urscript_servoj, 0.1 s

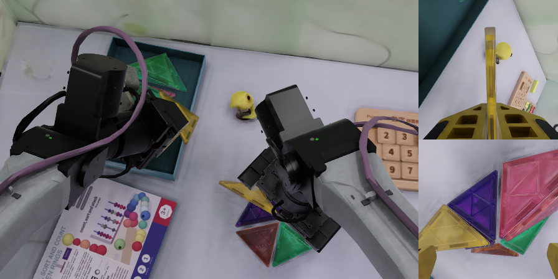R joints 28 93 63 -58 -2 65, 245 -91 73, 1 4 -100, -60 -80 -4, 92. L joints -13 83 47 -13 25 -64, 339 75 115, 47 -56 -68, 45 -51 73, 5. Camera 56 -2 817, 35 4 -94, 11 -99 0
servoj([0.4939, 1.6212, 1.0938, -1.0130, -0.0337, 1.1358]) # right
rq_move(8) # right
servoj([-0.2319, 1.4489, 0.8118, -0.2232, 0.4446, -1.1165]) # left
rq_move(241) # left

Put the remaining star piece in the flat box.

servoj([0.4941, 1.6405, 1.1253, -1.0620, -0.0047, 1.1808]) # right
rq_move(5) # right
servoj([-0.2223, 1.5821, 0.9053, -0.0980, 0.1793, -1.3989]) # left
rq_move(255) # left
